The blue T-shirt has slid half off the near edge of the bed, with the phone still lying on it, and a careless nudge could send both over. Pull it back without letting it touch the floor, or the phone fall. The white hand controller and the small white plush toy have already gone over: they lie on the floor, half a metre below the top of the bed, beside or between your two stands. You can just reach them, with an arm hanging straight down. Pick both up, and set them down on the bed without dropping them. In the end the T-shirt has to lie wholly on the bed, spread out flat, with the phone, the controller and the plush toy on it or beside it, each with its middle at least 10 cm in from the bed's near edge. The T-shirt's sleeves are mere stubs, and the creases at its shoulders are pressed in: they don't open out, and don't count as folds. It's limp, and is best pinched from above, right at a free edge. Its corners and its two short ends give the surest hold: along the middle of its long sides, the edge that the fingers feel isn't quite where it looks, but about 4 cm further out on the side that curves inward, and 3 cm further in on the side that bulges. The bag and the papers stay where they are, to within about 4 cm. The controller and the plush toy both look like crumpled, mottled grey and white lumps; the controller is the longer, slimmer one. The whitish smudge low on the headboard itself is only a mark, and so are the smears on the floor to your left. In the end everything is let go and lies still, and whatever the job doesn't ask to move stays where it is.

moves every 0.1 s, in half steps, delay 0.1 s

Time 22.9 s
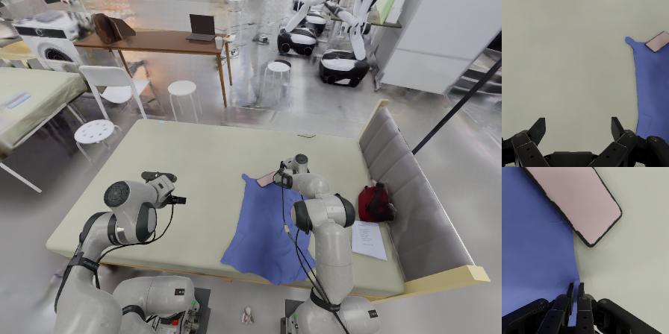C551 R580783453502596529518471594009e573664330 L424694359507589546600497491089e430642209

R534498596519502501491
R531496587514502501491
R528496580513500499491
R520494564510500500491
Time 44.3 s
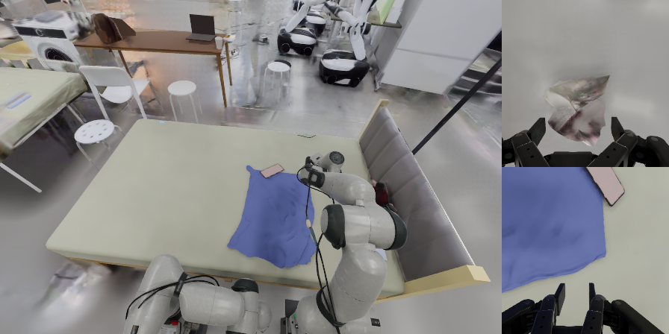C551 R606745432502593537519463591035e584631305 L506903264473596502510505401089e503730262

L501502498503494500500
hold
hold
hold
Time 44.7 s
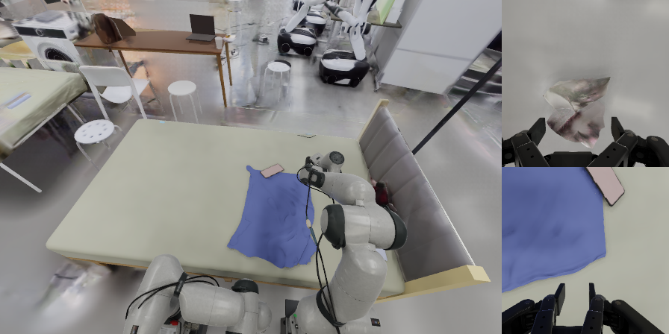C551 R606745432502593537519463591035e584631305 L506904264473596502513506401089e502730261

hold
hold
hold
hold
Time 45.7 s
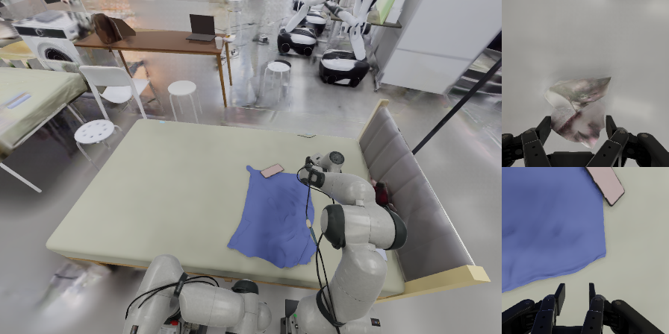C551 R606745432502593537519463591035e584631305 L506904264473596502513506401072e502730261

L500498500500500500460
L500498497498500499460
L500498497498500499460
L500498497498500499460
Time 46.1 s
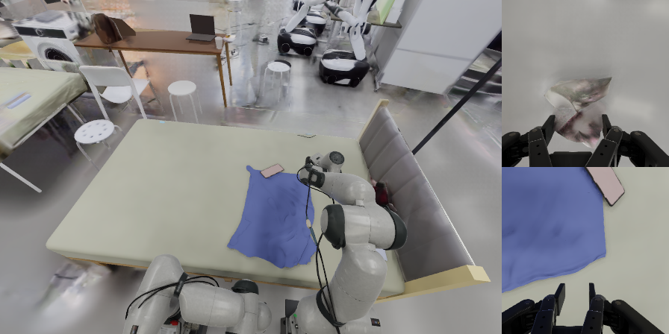C551 R606745432502593537519463591035e584631305 L506904264473596502513506401066e502730261

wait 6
L500478497
L498458499
L498434499
L500414500
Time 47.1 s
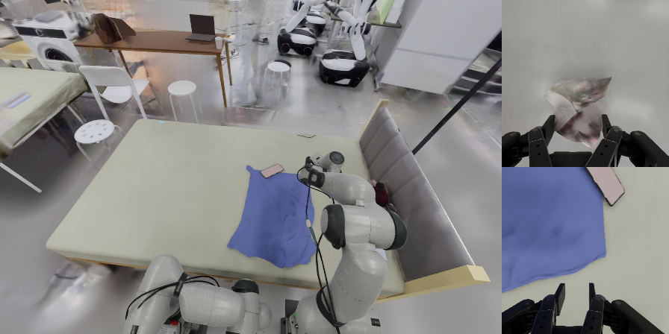C551 R606745432502593537519463591035e584631305 L506902264474597502513506401066e503728261

L499426502
L497442500
L494464501
L492478501
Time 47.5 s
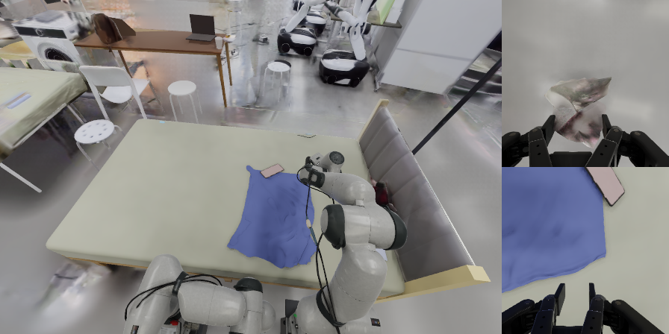C551 R606745432502593537519463591035e584631305 L507894264474597502513506401066e506721261

L492486501
L496490502
L499492502
L502492501
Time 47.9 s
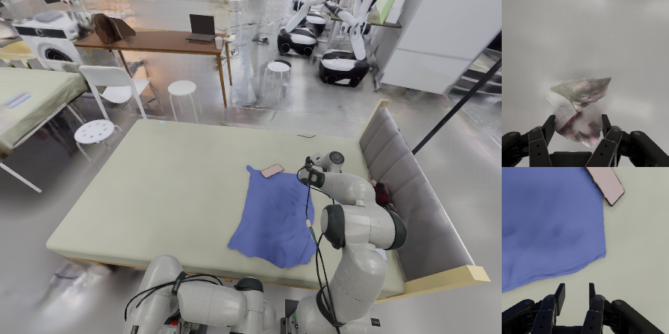C551 R606745432502593537519463591035e584631305 L506893264473596502513506401066e507719261

L503494500
hold
hold
hold
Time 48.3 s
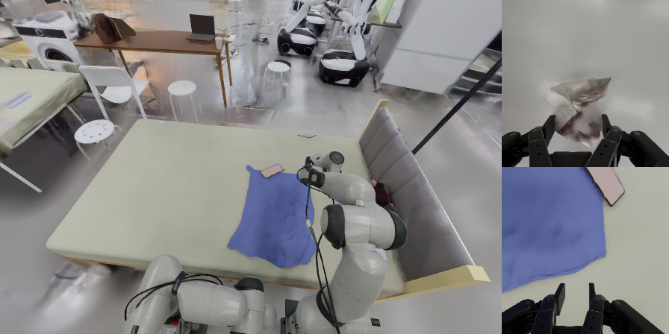C551 R606745432502593537519463591035e584631305 L506892264474596502513505401066e507718262

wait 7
L501476506
L502448511
L502402521
L503362530
L501332533
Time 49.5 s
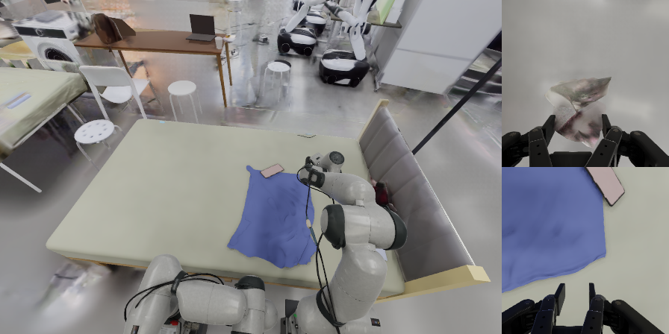C551 R606745432502593537519463591035e584631305 L507885265474597502513505401066e508710263

L498316533500498500490
L493356527
L488356523500498497490
L486352522499498494490
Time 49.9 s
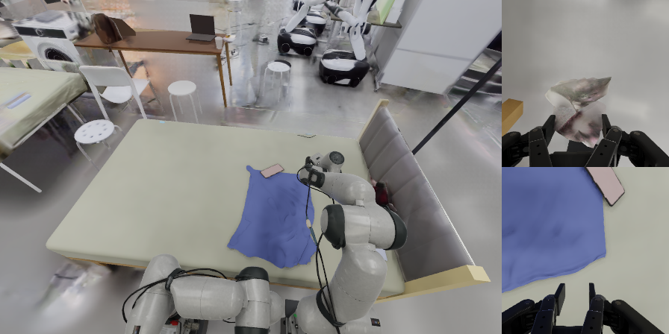C551 R606745432502593537519463591035e584631305 L509864269475597501514504401066e510691266

L489340522500496490490
L490324520498494489490
L493314517498492489490
L493358510499494492490
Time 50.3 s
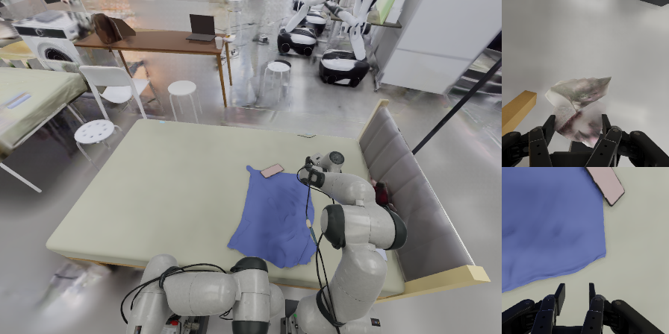C551 R606745432502593537519463591035e584631305 L508847272480598501516504401066e508675269

L494356508497494490490
L494354508498494489490
L497340510497494488490
L499324514496492485490
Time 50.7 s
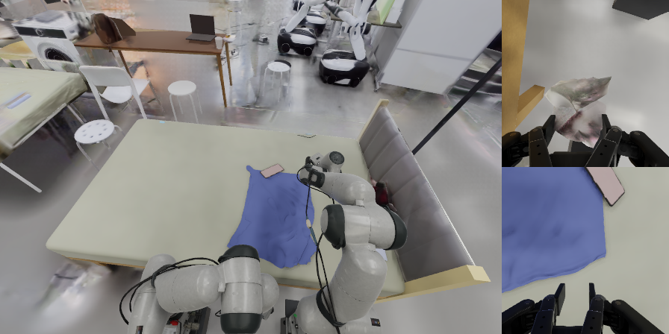C551 R606745432502593537519463591035e584631305 L508828274484599499519502402066e499655272

L499314514496492485490
L496358509497494490490
L493356507497494490490
L494352505497494490490
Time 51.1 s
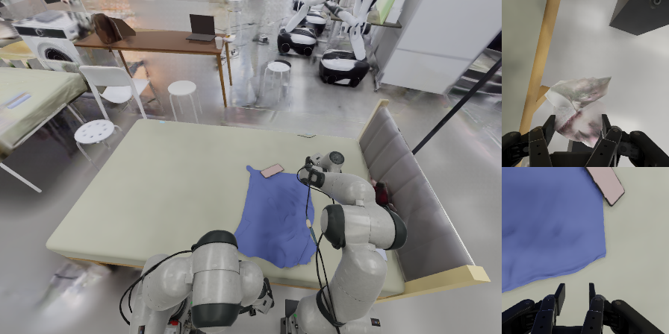C551 R606745432502593537519463591035e584631305 L508805278492600498523500403065e481634275

L499340514496492492490
L504326525496490492490
L512326551498488499490
L518334575499486504490
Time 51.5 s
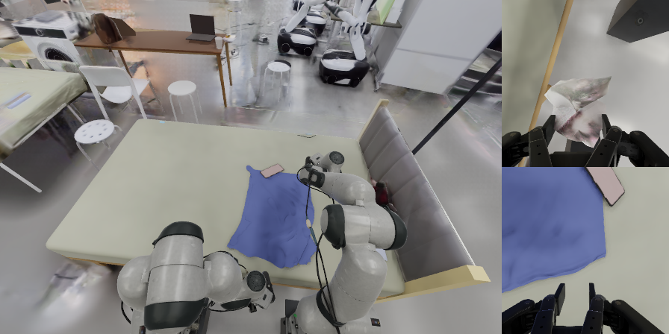C551 R606745432502593537519463591035e584631305 L509785280495600495526497404065e460621274

L521366587502482511490
L526396593503480517490
L533422591505480521490
L532450572504484518490
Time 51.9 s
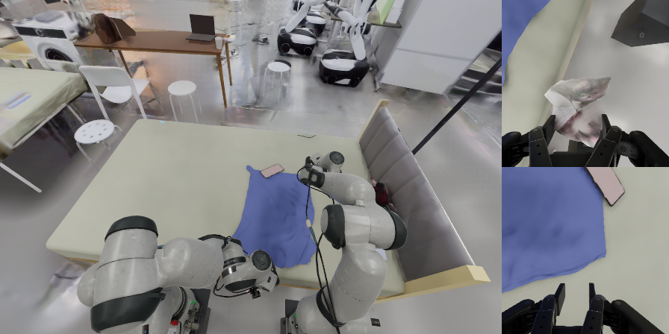C551 R606745432502593537519463591035e584631305 L511768292490599493532497405065e442615274

L536464576504486518490
L539472583506484519490
L542474595506482522490
L539480585506484519490
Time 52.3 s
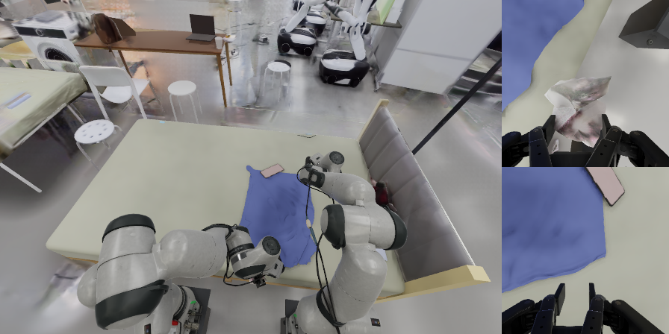C551 R606745432502593537519463591035e584631305 L514763301484598492538499407065e443616276

L543484591506486519490
L545488595507484517490
L550488605507484517490
L543490591507486515490
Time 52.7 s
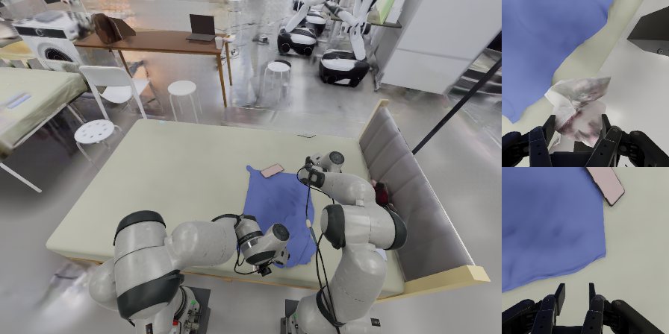C551 R606745432502593537519463591035e584631305 L519760312480597491543500410065e450617280

L543496593506486512490
L547498596506486512490
L550500605506486512490
L543500591506488509490
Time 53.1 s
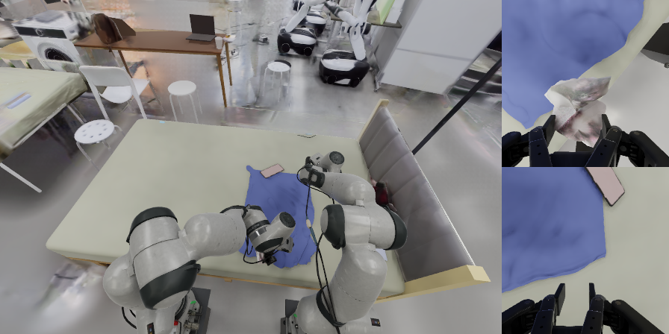C551 R606745432502593537519463591035e584631305 L524760323478597490548502412065e457620284

L545504592506488509490
L545508595504490508490
L550508601504488508490
L544506586503490507490
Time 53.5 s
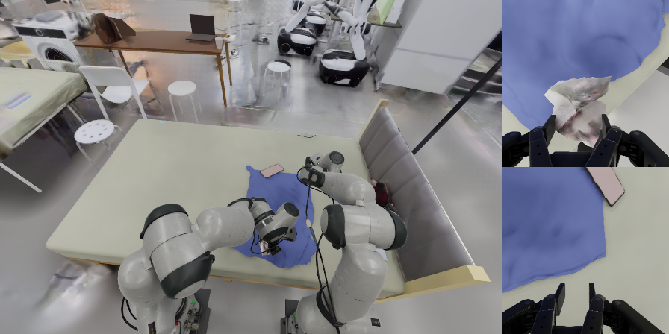C551 R606745432502593537519463591035e584631305 L529761334478597490553503415065e463624289

L540524578503492507490
L538538567501492506490
L534546559501492506490
L530540551501494506490
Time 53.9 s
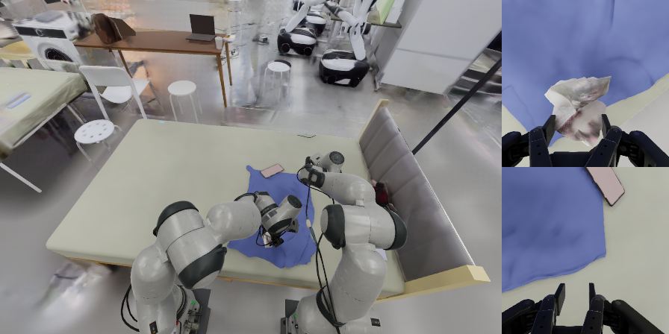C551 R606745432502593537519463591035e584631305 L533765342477597489556504417065e469628293

L525538540501496506490
L522534531
L520530527
L518526523
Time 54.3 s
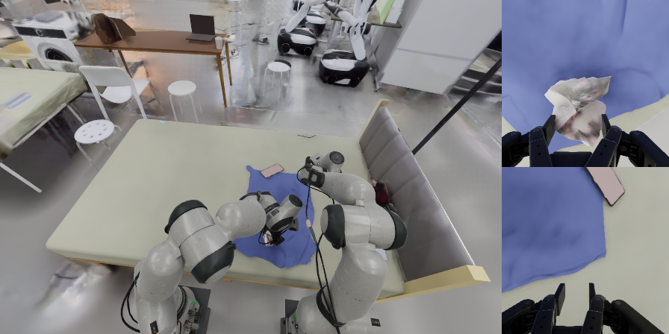C551 R606745432502593537519463591035e584631305 L534770344475596488556504418065e473632296

L518524523
L518522523
L518522523
L518522523
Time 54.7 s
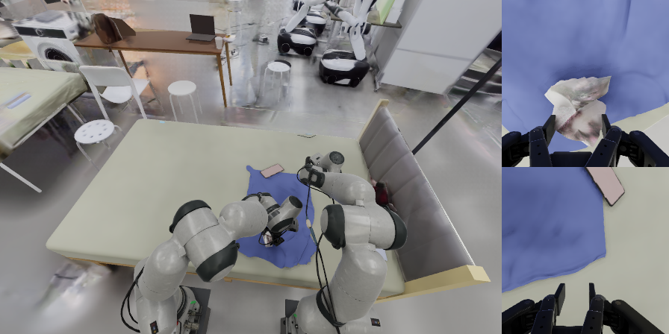C551 R606745432502593537519463591035e584631305 L534773345475596488556504418065e475634297

L518518523
L516512522
L518506520
L518502520
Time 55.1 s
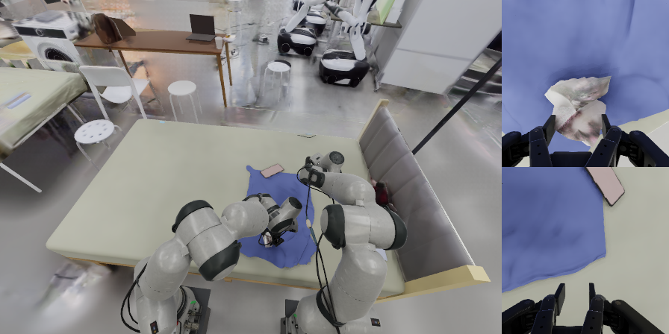C551 R606745432502593537519463591035e584631305 L534776345474596488556505418065e477635298

L518500520
L518502520
L513502517
L509504511
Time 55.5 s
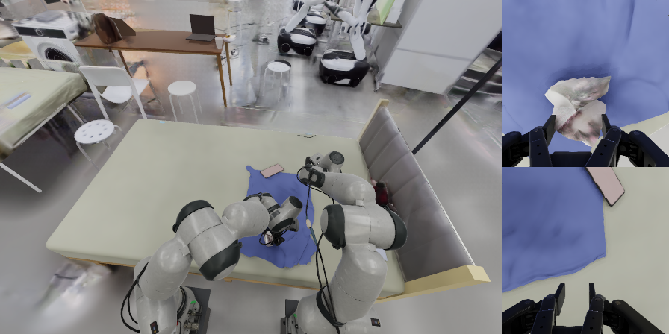C551 R606745432502593537519463591035e584631305 L536776347475596489557505418065e477636298

L503502507
hold
hold
L496496499
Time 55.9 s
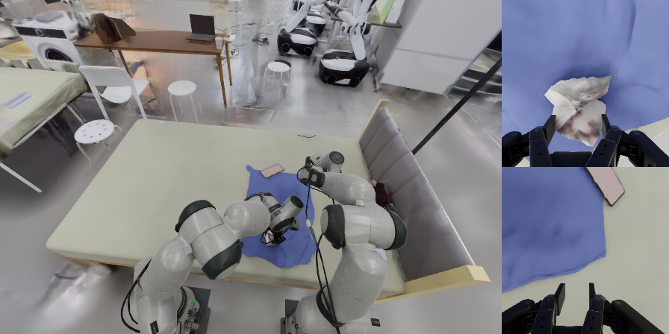C551 R606745432502593537519463591035e584631305 L536776348475596489557505418065e478637299

L497496498
L497496498
L497496498
L497496498
L497496498
L497496498
L497496498500498500524
L497496498500500500524
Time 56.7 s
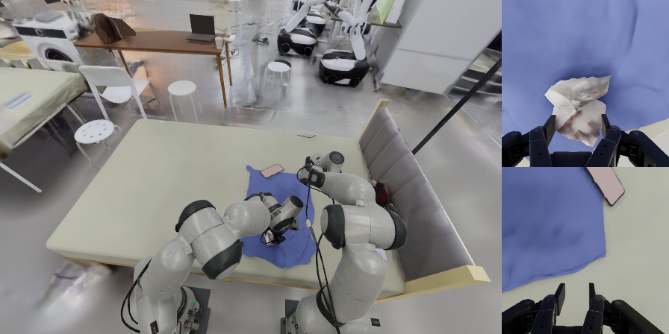C551 R606745432502593537519463591035e584631305 L536776348475596489557505418065e478637299

L497496498500500500524
L497496498500500500518
L497498498500500500509
hold
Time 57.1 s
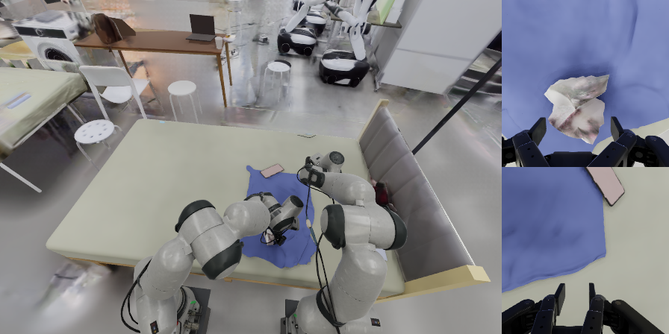C551 R606745432502593537519463591035e584631305 L536776348475596489557505418088e478637299

hold
hold
hold
hold
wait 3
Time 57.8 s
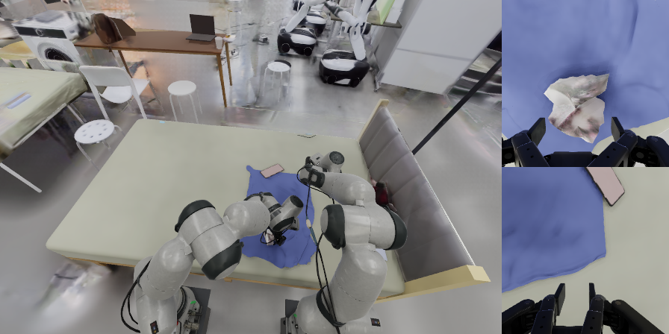C551 R606745432502593537519463591035e584631305 L536776347475596489557505418089e478637299

L506476502
L513452507
L517412507
L520380510
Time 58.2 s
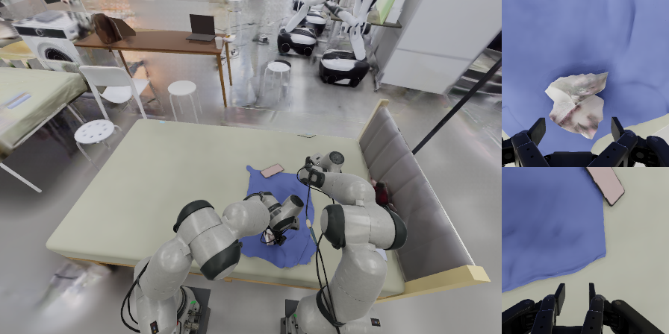C551 R606745432502593537519463591035e584631305 L536772347475596488558505418089e476634297

L519370511
L513372512
L509414509
L504456508
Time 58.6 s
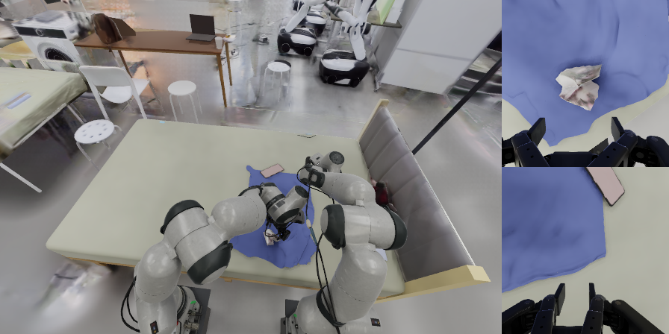C551 R606745432502593537519463591035e584631305 L538753348476596488558504418089e470629295

L504488508
L504506508
L506510509
L506510509
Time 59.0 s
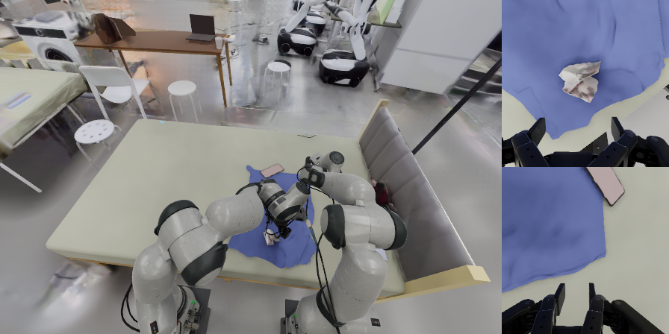C551 R606745432502593537519463591035e584631305 L538750348476596488558504418089e468628294

L507508507
L509506509
L510502507
L506500505
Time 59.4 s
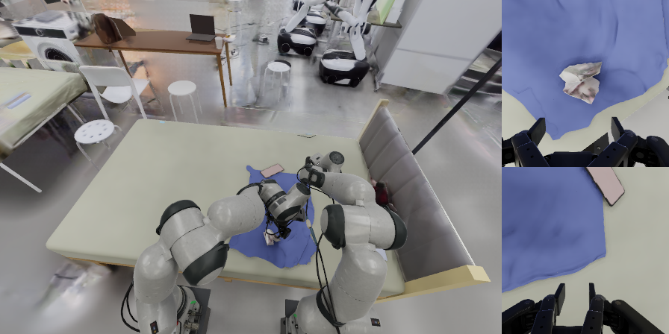C551 R606745432502593537519463591035e584631305 L538752348475596489557505418089e469629294

L503498502
hold
hold
hold
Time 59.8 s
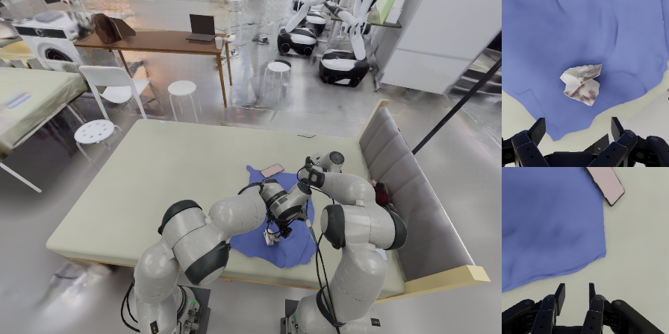C551 R606745432502593537519463591035e584631305 L539751349475596489557505418089e470629295

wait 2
L473502507500492497500
L448502514496482495500
L420504521494474491500
L403502521492468487500
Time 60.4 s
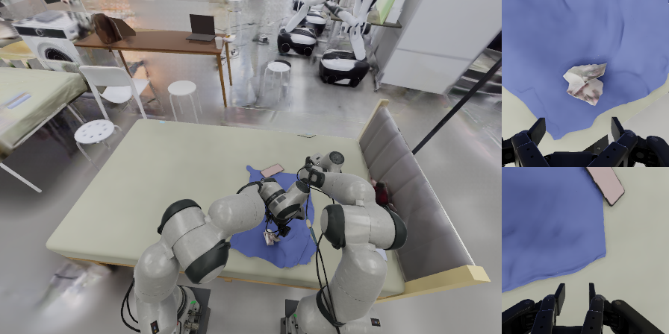C551 R606745432502593537519463591035e584631305 L536752351475596488560506421089e469629295

L399500516492466484500
L426496503495474484500
L428498500496476482500
L430498498496474482500
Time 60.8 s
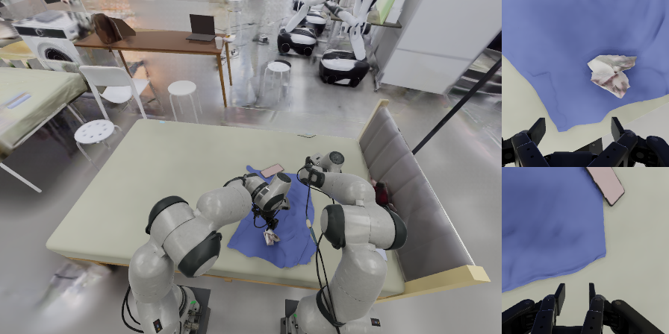C551 R606745432502593537519463591035e584631305 L522753357479596481572502431089e463626297

L419502503494472481500
L433500503496476482500
L429500506496476482500
L428500507495476479500
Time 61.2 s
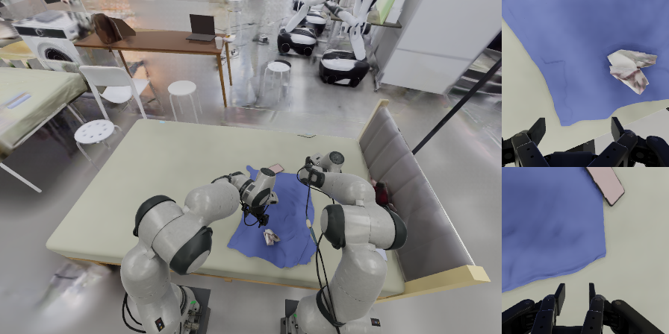C551 R606745432502593537518463591035e584631305 L511753359485596476581498442089e457623297

L420502508495474479500
L435500505497480480500
L431500507497478480500
L433500508497476480500
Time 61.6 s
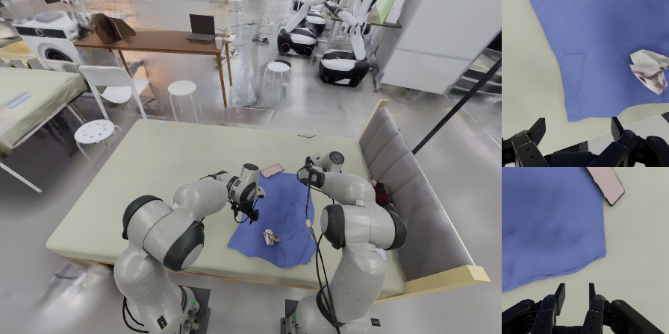C551 R606745432502593537519463591035e584631305 L498754363493596472589492454089e451622297

L423500511497472480500
L438500507499478482500
L436500510499478482500
L433500511499476482500
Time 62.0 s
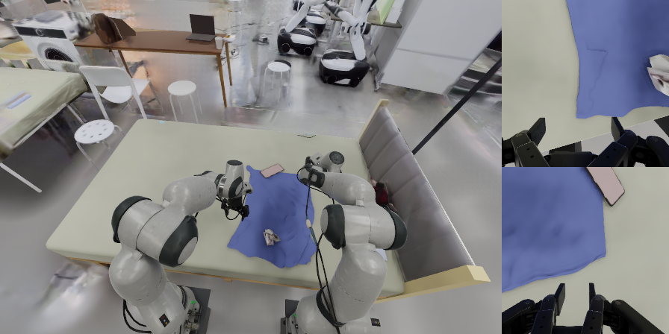C551 R606745432502593537519463591035e584631305 L488754366500595469593488465089e447621297

L425502515499472482500
L439502510500478483500
L437502509500478483500
L434500506500476483500
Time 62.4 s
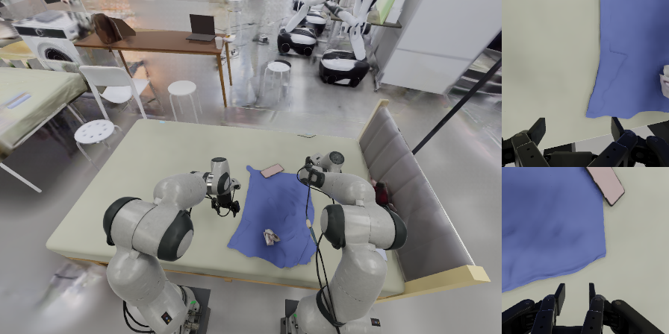C551 R606745432502593537519463591035e584631305 L476755369508594467596484478089e443620298

L424500509500472480500
L439500505500478483500
L434500502500476483500
L432500498500476483500
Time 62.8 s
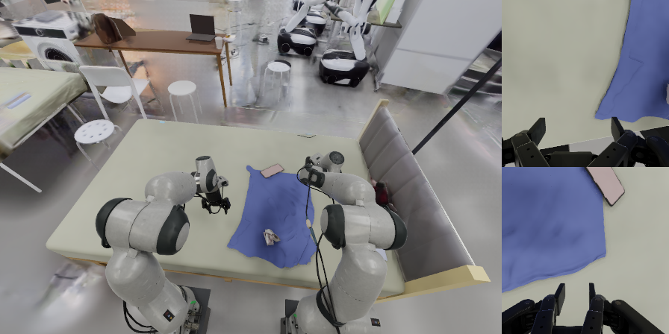C551 R606745432502593537519463591035e584631305 L464755372517593467598480493089e439620300

L425500498500474483500
L440498494499480484500
L437498491499478484500
L435498487499476484500
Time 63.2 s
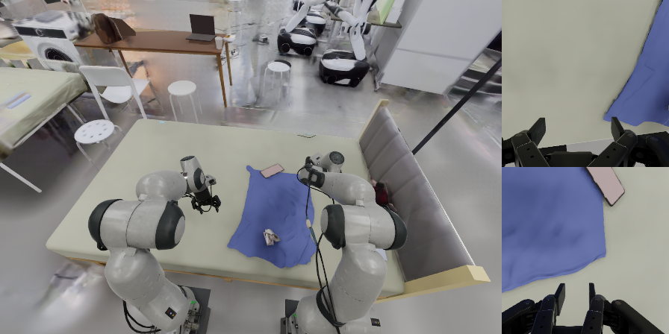C551 R606745432502593537519463591035e584631305 L452756373524592468597476505089e436620300

L425500488499474484500
L441500487501480486500
L437502484501480486500
L437504481502480487500
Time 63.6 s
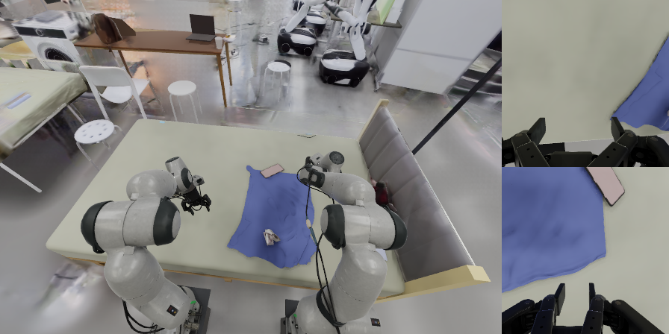C551 R606745432502593537519463591035e584631305 L440756373530590469595474517089e433620301

L426506479502476487500
L442504480502480487500
L439506475502480487500
L438506473502482487500
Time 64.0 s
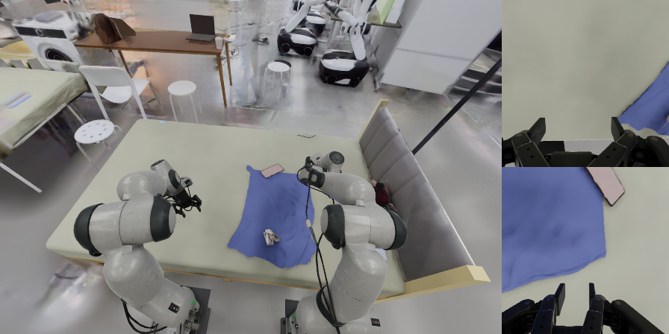C551 R606745432502593537519463591035e584631305 L429757370536589472592472528089e429620301

L429508468504480488500
L446508473504484488500
L444508469505484489500
L443510463504484491500
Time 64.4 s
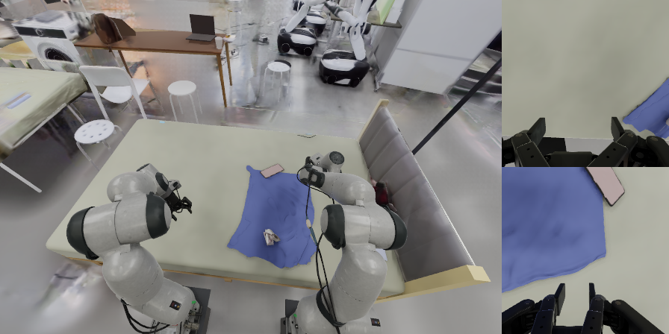C551 R606745432502593537519463591035e584631305 L418758367540588474588470536089e426620300

L435512457504482491500
L447510464504486491500
L446510458506486492495
L444510454505486494495
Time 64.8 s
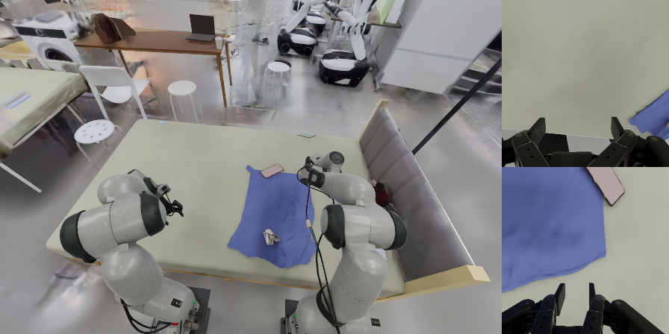C551 R606745432502593537519463591035e584631305 L407759362543587477585469544087e423620300

L437512447505486494500
L451510455506490495500
L448512450506490495500
L447512444505492496500
